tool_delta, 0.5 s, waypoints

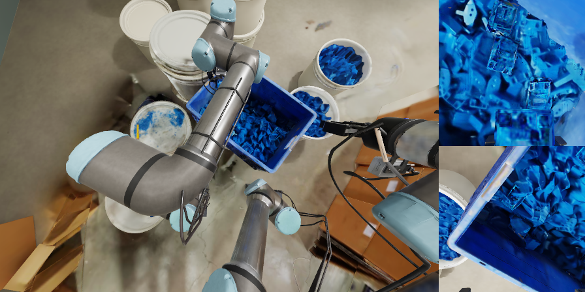R 366 381 122, 0 88 47, -100 -2 3, 87. L 7 603 405, -1 100 -10, -100 0 9, 48. Camera 1308, -1 99 13, 100 1 0

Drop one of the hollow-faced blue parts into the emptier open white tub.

L670654500500498500487
